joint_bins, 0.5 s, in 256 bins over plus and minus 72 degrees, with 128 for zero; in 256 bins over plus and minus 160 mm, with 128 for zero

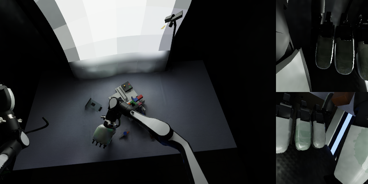R joints -18 -131 131 -117 93 -10, 313 160 44, -39 -42 -82, 79 -61 -6, 35, tips 51 105 66, 57 48 72, 21 75 0, 32 74 -16, 44 72 -32. L joints 72 -21 60 120 65 41, 417 550 521, 4 79 61, 99 6 -13, 47, tips 36 -110 69, 39 -41 77, 15 -76 5, 31 -74 -7, 46 -73 -20. Camera 135 9 953, 45 -5 -89, -11 -99 0

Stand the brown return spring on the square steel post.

129 128 129 128 129 128 0 128 123 127 128 131 127 128 128 128 128 128 128 128 128 128 128 128 128 128 128 128 138 128 128 128 128 128 128 128 128 128 128 128 128 128 128 128
